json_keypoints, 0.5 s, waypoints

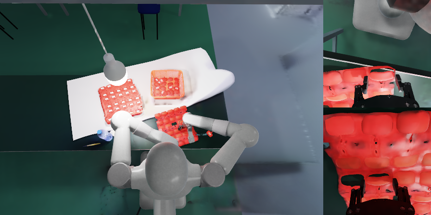R 336 -170 32, -1 0 -100, -30 95 0, 59. L 183 -38 31, 3 1 -100, -29 96 0, 59. Camera 59 35 1272, 35 -2 -94, -1 -100 2
{"right": {"points": [337.3, -169.2, 152.0, 348.3, -207.1, 32.1, 324.6, -132.2, 32.0]}, "left": {"points": [178.9, -39.2, 150.5, 171.3, 0.1, 30.7, 194.5, -75.4, 30.5]}}

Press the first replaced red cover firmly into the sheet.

{"right": {"points": [334.2, -171.1, 161.2, 341.0, -193.9, 41.1, 326.9, -148.0, 41.2]}, "left": {"points": [178.8, -39.5, 163.9, 176.0, -15.1, 44.0, 190.3, -61.0, 43.9]}}
